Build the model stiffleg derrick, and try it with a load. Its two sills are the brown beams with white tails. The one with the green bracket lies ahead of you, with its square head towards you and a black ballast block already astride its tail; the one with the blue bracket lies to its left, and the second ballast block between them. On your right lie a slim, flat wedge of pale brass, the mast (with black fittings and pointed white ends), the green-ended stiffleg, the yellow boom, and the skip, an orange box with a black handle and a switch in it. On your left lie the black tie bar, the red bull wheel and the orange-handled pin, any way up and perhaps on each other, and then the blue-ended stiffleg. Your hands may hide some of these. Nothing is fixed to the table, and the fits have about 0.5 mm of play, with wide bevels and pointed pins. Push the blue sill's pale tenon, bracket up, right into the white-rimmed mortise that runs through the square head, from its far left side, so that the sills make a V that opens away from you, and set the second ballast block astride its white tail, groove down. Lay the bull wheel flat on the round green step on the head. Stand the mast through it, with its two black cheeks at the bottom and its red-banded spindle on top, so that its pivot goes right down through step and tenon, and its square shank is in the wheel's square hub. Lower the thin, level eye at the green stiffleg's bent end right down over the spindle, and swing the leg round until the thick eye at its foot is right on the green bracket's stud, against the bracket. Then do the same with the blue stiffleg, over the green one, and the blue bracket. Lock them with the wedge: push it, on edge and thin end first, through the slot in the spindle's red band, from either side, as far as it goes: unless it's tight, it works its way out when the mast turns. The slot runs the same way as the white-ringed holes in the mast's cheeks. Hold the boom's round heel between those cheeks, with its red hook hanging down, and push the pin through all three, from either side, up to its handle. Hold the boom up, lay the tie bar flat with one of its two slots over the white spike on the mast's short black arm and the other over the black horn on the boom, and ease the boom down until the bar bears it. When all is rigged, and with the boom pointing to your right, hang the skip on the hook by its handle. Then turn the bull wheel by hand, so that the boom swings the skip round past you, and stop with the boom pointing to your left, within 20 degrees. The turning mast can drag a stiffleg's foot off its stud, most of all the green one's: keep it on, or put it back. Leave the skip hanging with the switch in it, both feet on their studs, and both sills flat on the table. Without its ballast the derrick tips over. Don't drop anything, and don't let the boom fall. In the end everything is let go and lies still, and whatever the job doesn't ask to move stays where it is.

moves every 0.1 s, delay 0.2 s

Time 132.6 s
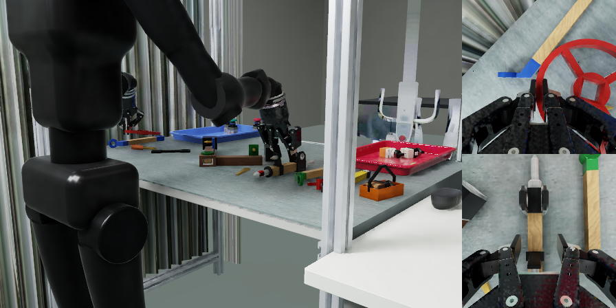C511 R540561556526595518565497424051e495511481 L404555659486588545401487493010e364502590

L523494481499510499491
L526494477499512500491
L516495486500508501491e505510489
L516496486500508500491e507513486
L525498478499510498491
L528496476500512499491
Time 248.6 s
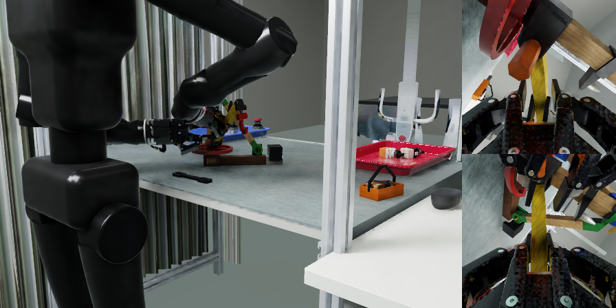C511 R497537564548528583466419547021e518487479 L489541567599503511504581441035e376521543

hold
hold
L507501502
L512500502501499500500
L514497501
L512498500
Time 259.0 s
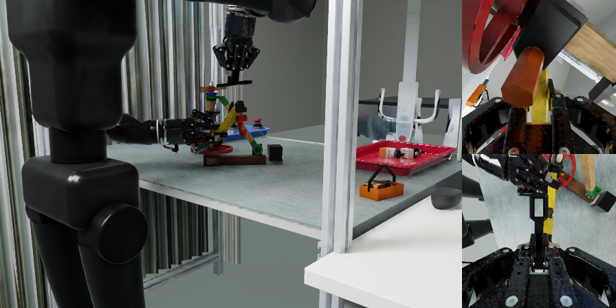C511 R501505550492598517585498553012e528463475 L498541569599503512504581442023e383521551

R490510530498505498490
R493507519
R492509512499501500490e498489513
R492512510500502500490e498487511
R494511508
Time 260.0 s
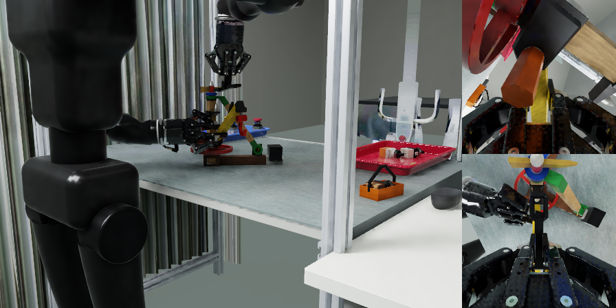C511 R495513567497599515590497543012e525457494 L498541569599503512504581442023e383521551

R496505504
R496505504499501500490
R497504502
R498503501
R499502500e500496501
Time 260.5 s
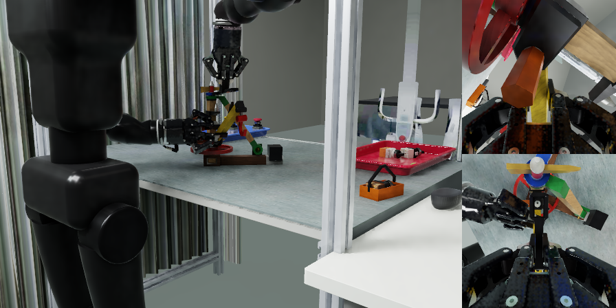C511 R494515569498599514591496542012e524455496 L498541569599503512504581442023e383521551

Re500496500
hold
hold
hold
hold
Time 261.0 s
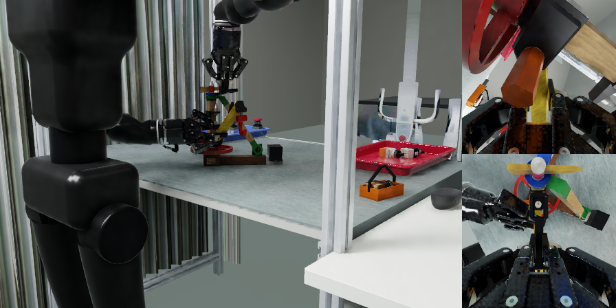C511 R494515569498599514591496542012e524455497 L498541569599503512504581442023e383521551

R499506501
R499512501
R499515500
R499514500
R499508500
R499507500
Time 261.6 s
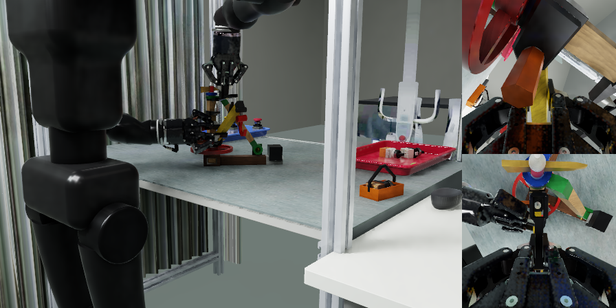C511 R494520569498599514591496541012e524457497 L498541569599503512504581442023e383521551

R499509500
R499509500
R499505500
R499506500
R499507501
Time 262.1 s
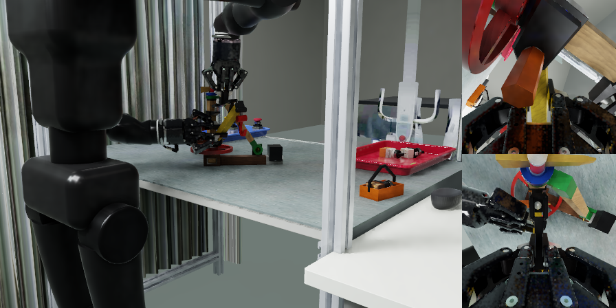C511 R494523570498599514591496541012e523459498 L498541569599503512504581442023e383521551

R499508501
R499509501
R499508500
R499508500
R498508500
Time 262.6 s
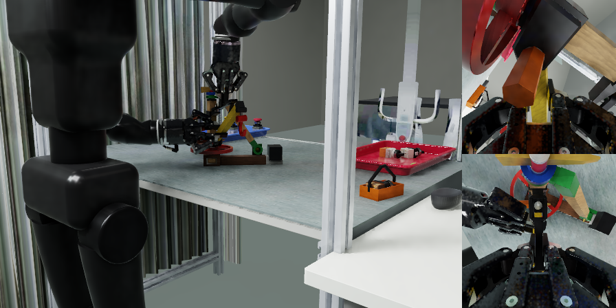C511 R494524570498599514591496542012e523459498 L498541569599504513505581442023e383521551

R498508500
R499508500
R498508500
R498507499
R498507499
R498507500
R498507500
R498507499
R499507499
R499507499
R498499500
R498491500
R499483500
R500478501 L499501502
R501478500 L499502503
R501478501 L499502503
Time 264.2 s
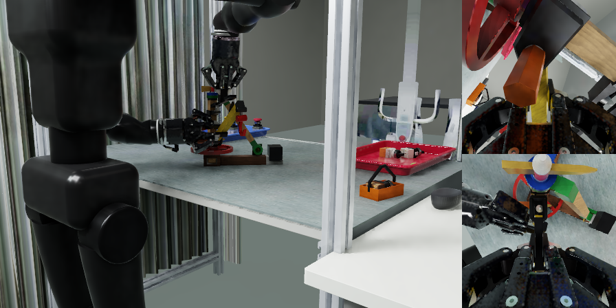C511 R493519570497599513591497542012e523457498 L498540568599503512504581442023e383521551

R501486501 L499502502
R501495501 L499502502
L499502502
L499502501
L500502501
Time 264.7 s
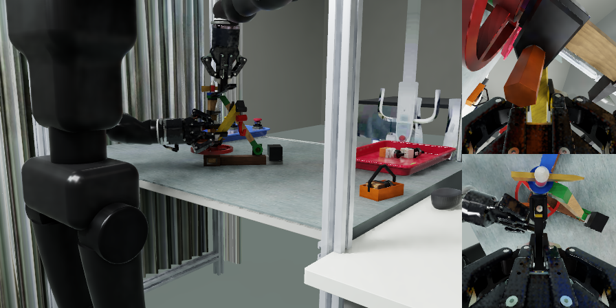C511 R493514570497599514591496542012e524454498 L498540568599503512505581442023e383521551

hold
L500501501500500500505
hold
hold
hold
hold
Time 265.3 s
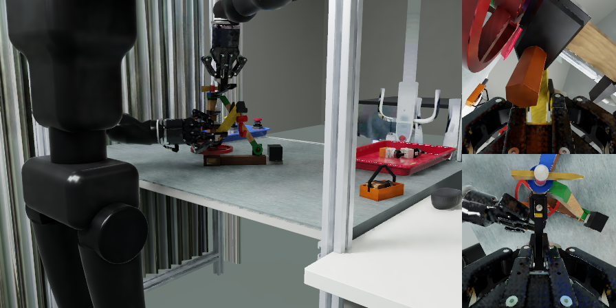C511 R493514570498599514591496542012e524455497 L498541568599503512505581442022e383521551

R501502498503500501490
R503505497506500503490
R504508496507500504490
R504509496507500504490
R502512497504500502490
R500516498
R498511499
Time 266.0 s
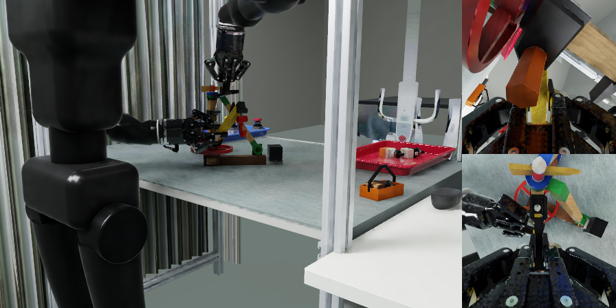C511 R495517569493597525591496541012e526457491 L498541568599503512505581442022e383521551

R498509500
R499510502
R498511501
R498507500
R499506501
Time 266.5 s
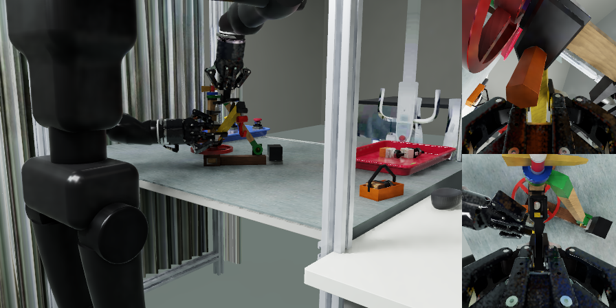C511 R495522569493597525591496541012e526460491 L498541568599503512505581442022e383521551

R499507501
R498508501
R499509501
R499508501
R500504501
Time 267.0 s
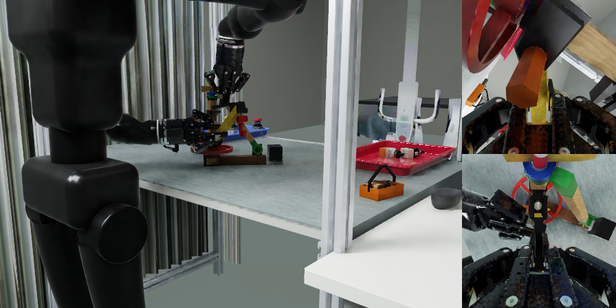C511 R494525570493597525591496542012e525461491 L498541568599503512505581442022e383521551

R500502501
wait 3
R500501500500500500519
R500501500500500500519
R500500500500500500515
hold
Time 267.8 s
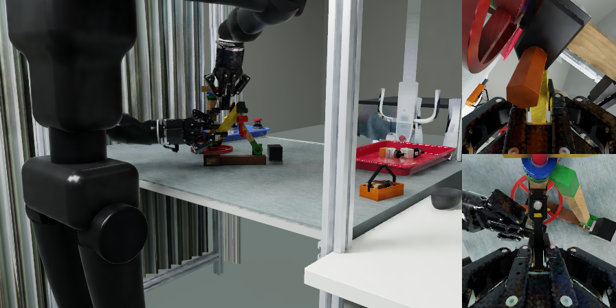C511 R494526570493597525591496541026e525462492 L498541569599503512505581442022e383521551

hold
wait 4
R501491497
R502481495
R505475495 L500501499502500501500
R505475495 L500502499504500502500
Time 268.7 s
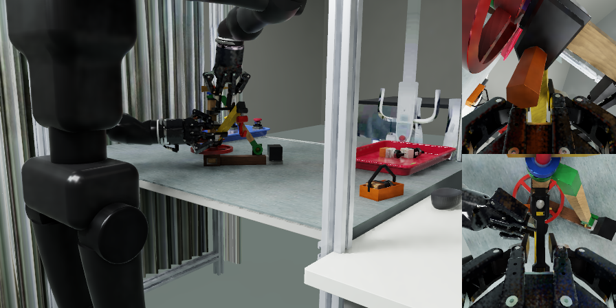C511 R494523568492597524591497542029e525461491 L498541569599503512505581442022e383521551

R518490493499496496506 L500503498504501502500e499499511
R530504491498490492506 L500503499504501502500e499498512
R527509492498492493500 L500502499504501502500
R526509491498493493506 L501502499504500502500
R531510489498490491505 L501502499504500502500
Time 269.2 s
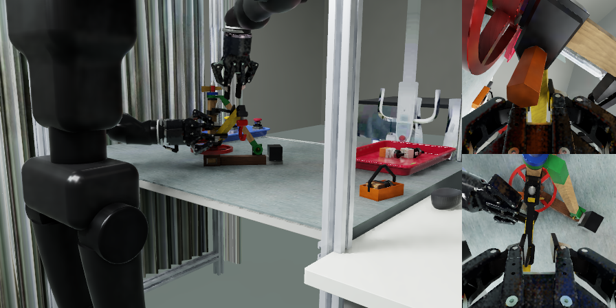C511 R502520564497598522585491551035e527457487 L498542568599505512502584447022e383520554

R526508491498492493500 L501502500503500501500
R525508490498492493506e501504492 Le500498509
R529511487498489492506e502503491 Le500498509
R523510488498493494500
R523510488498493493506
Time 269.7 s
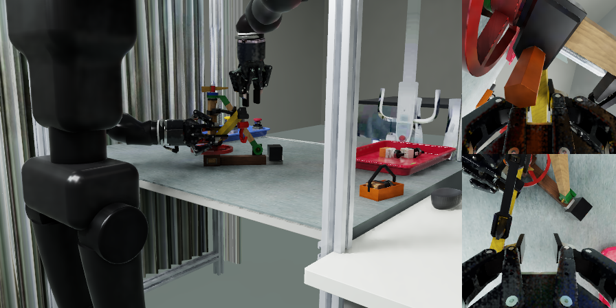C511 R516525559508598519571481567043e528457484 L498542568599505512502586449022e383520555

R527511486498489492506
R522509487497492494500
R521510486497493494506
R526512484498489491505e502490493
R521510485498492494500e502486495 Le499498508
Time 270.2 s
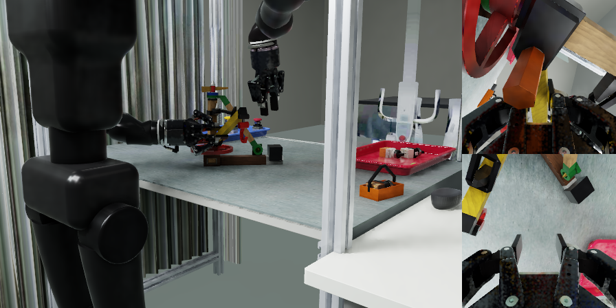C511 R527530553517597518556475579051e528456480 L498542568599506512501587450022e383520556

R522507485497492493506 Le500498509
R527509483498489490506
R520508485498493493500
R519507484497492494506
R524510481497488491506e501490494
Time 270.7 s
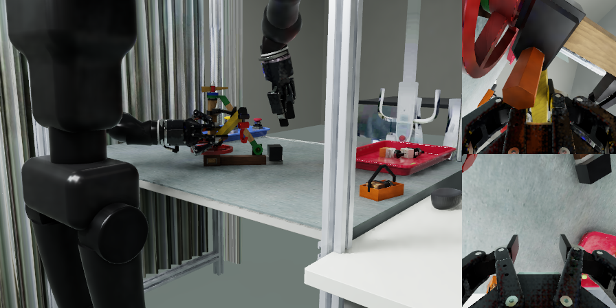C511 R539536544527594518538472588059e529452477 L498542568599506512501587450023e383520558

R521507484498493493500
R517508483498493494506
R523510480498489491506
R516510481498492494500e500490497
R515510481498493494506e500488499 Le500498507
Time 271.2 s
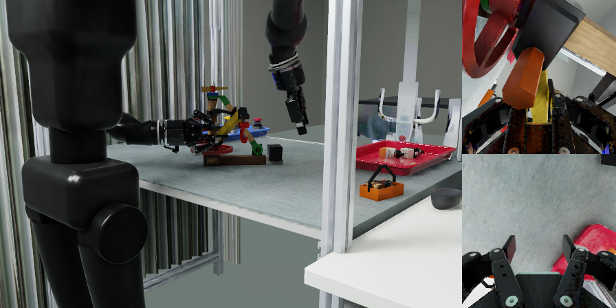C511 R550541536538590521515472595068e529449474 L498542568599506512501587450023e383519559

R522508479497488490505 Le500498507
R516508482497492494500
R515509480498493494500
R519511477498489491500e500497494
R513511477497493495500e500496497
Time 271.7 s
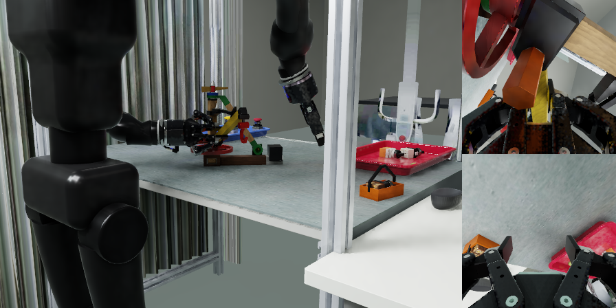C511 R559545527545586525495474596073e529448471 L498542568599506512501587450023e383519560

R515507480497492494505
R519509477498488491505
R514510477498492493500
R512511476497493494500
R516511474497490492500
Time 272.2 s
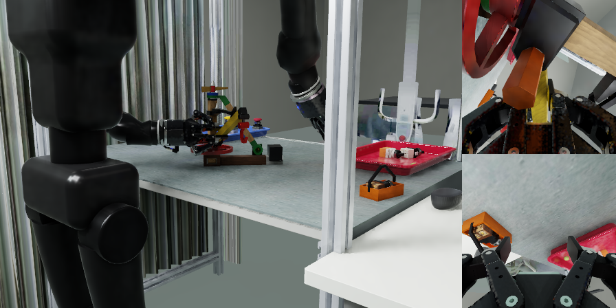C511 R566551515551581530475480595077e529448467 L498542568599506512501587450023e383519560

R513510474498493494500
R512510475498493494500 Le500498506
R513510475498491492500 Le500498506
R512511474497492493500
R506507484498496497500
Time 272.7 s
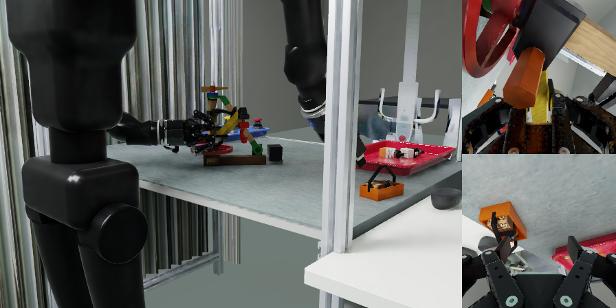C511 R574555504556574538456488589078e529451463 L498542568599506512501587450023e383519561

R505504487499497497500
R506504487499496496500
R506506485498497497500
R505504489499497498500
R504503491499497498500e498505491
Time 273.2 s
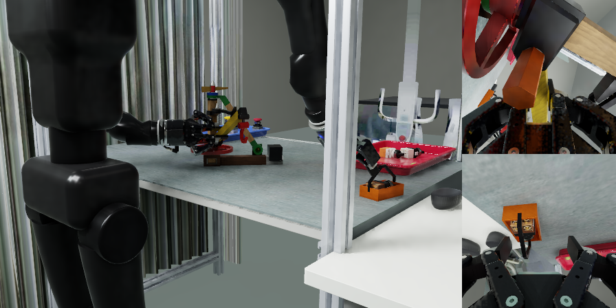C511 R577558498557572540448493585078e529454460 L498542568599506512501587450023e383519561

R504503491499498498500e498505491
R504503491500499498500
R504502493500498498500
R503502492499498498500
R503501494
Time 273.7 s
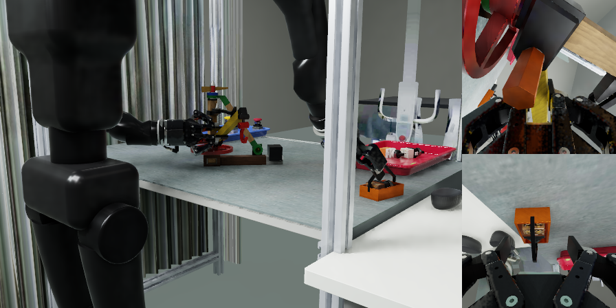C511 R578560494557570543444495583078e528456458 L498542568599506512501587450023e383519562

R502501496
R501500498 Le500499505
Le500499505
hold
hold
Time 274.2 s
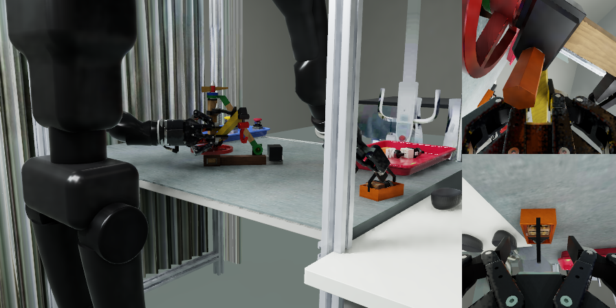C511 R579560493558570543443497582078e528457458 L498542568599506512501587450023e384518562

hold
L500500500500500500516
L500500500500500500516
L500498499500500500511
L501497499
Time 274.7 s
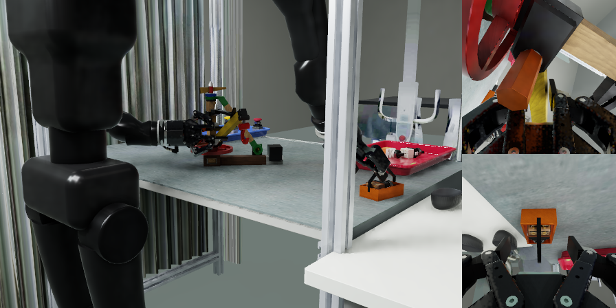C511 R579560493558570543443497582078e528457458 L498543568599507512500587450036e384518563

L501498499
hold
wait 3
L485498498
L470497496501500501500
L468499503504501510500
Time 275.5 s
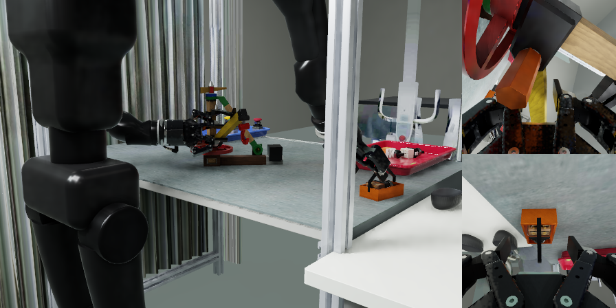C511 R579560493558570543443497582078e528457458 L497541567599505512501586450038e381518564

L474495508506501517500
L477487513508501517495
L478485513508502517495
L479487515507502517495
L480489515507501517500
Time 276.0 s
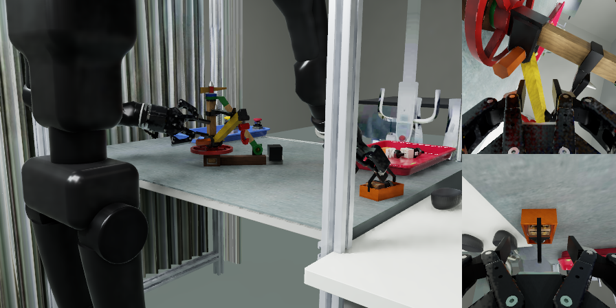C511 R579560493558570543443497582078e528457458 L483539570594532512476588459034e368514573

L480496514508501517500e493491514
L481501514508502516500
L483513513507501517500
L486520512507501516500
L493514506504500509500
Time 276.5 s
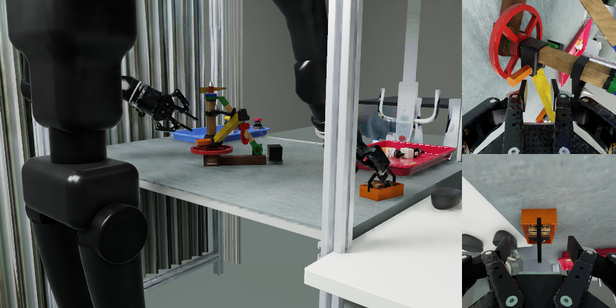C511 R579560493558570543443497582078e528457458 L472540577579559515447579471032e364509581

L496514504503500506500
L497517502502501506500
L497516503502500506500
L498513502502500504500
L499511501502500503500
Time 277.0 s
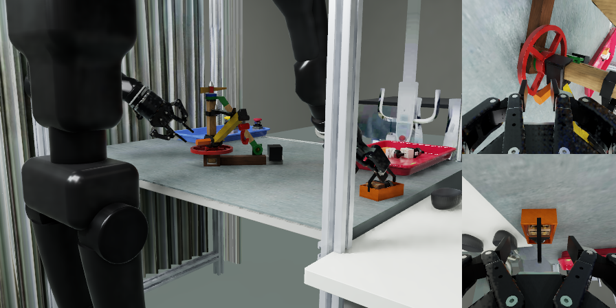C511 R579560493558570543443497582078e528457458 L470548579570569518436572475032e366509582

L499509501501500503500
L499507501
L499506501501500502500
L499507501501500503500
L499507502501500503500
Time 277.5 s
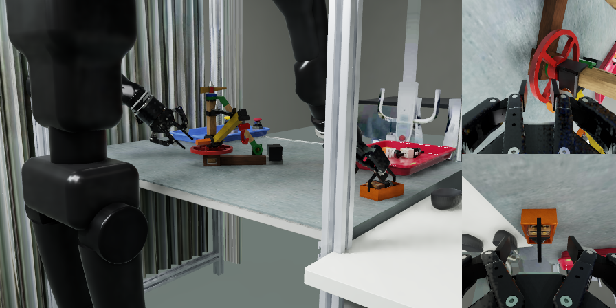C511 R579560493558570543443497582078e528457458 L469553579567572519432570477032e367509582

L499504501
hold
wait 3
R505509503 L506507499
R510517507 L513514499501499500500
R509519509 L514513501
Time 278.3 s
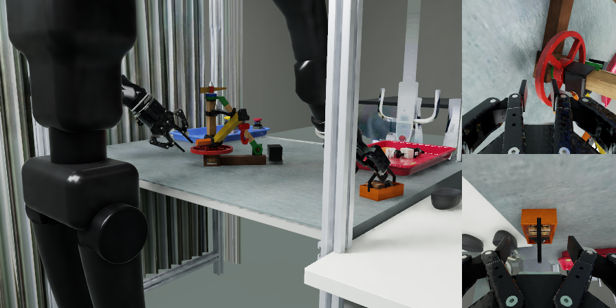C511 R580561493558569542444497583078e528459459 L469556580565573520430568477032e369510581

R507517507 L512510502
R506514506 L507505502
R505512506 L503501500
R502507504500499500492 L501499500500500499492
R500503502500499500492 L500499501500500499492
